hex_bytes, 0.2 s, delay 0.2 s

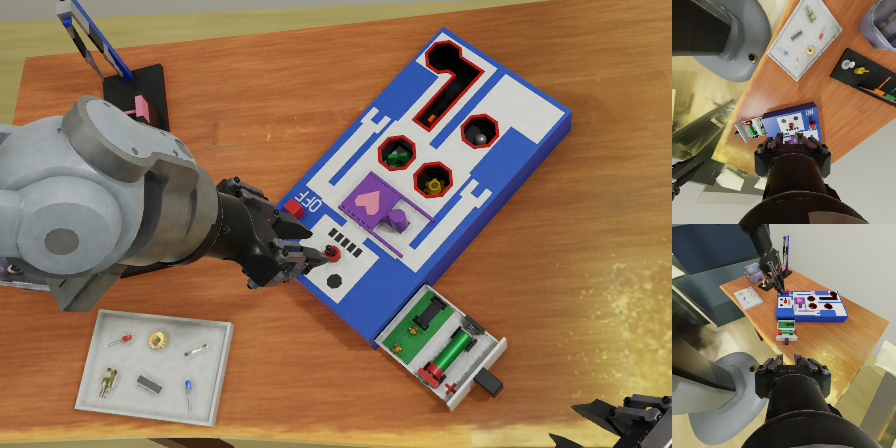R 33 737 124, -43 81 40, 68 1 73, 25. L -171 752 288, 32 93 19, -53 1 85, 28. Camera 850, -18 91 37, 98 19 0

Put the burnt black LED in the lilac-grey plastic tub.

800800800800800800BDF8007FD809800800800B9D
